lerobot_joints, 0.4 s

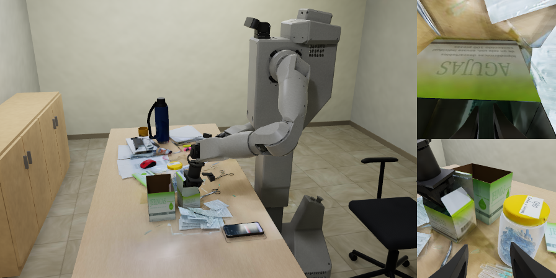R joints 22 -16 25 112 -1 -5 16, 407 34 156, 70 69 -17, 70 -72 0, 42. L joints 36 62 -71 -106 -56 -21 58, 474 263 80, 21 0 -98, -23 97 -5, 14. Camera 574 1788 904, -12 -93 -34, -99 12 0
{"right_j1.pos": 21.8, "right_j2.pos": -15.9, "right_j3.pos": 25.1, "right_j4.pos": 111.8, "right_j5.pos": -1.3, "right_j6.pos": -4.9, "right_j7.pos": 16.4, "right_grip.pos": 46, "left_j1.pos": 35.8, "left_j2.pos": 61.6, "left_j3.pos": -71.3, "left_j4.pos": -106.3, "left_j5.pos": -56.0, "left_j6.pos": -20.8, "left_j7.pos": 58.3, "left_grip.pos": 16}

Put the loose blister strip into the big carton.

{"right_j1.pos": 21.8, "right_j2.pos": -15.9, "right_j3.pos": 25.1, "right_j4.pos": 111.8, "right_j5.pos": -1.3, "right_j6.pos": -4.9, "right_j7.pos": 16.4, "right_grip.pos": 47, "left_j1.pos": 35.9, "left_j2.pos": 62.0, "left_j3.pos": -70.9, "left_j4.pos": -107.4, "left_j5.pos": -55.5, "left_j6.pos": -20.8, "left_j7.pos": 59.2, "left_grip.pos": 16}
